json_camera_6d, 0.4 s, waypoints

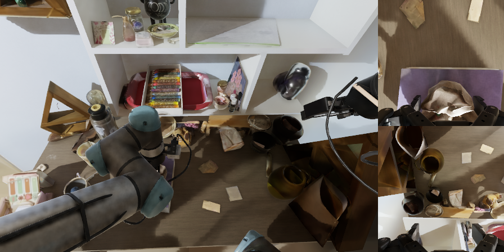R 327 -26 448, -5 19 98, -100 4 -6, 88. L -118 178 687, -2 65 76, -4 76 -65, 87. Camera 742, 2 -65 -76
{"right": {"position": [0.327, -0.026, 0.448], "rotation": [0.051, 0.980, -0.192, -0.998, 0.041, -0.057], "gripper": 0.088}, "left": {"position": [-0.118, 0.178, 0.687], "rotation": [0.999, 0.049, -0.012, -0.045, 0.758, -0.651], "gripper": 0.087}}

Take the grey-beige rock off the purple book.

{"right": {"position": [0.327, -0.026, 0.448], "rotation": [0.051, 0.980, -0.192, -0.998, 0.041, -0.057], "gripper": 0.088}, "left": {"position": [-0.119, 0.176, 0.684], "rotation": [0.999, 0.049, -0.011, -0.044, 0.758, -0.651], "gripper": 0.048}}
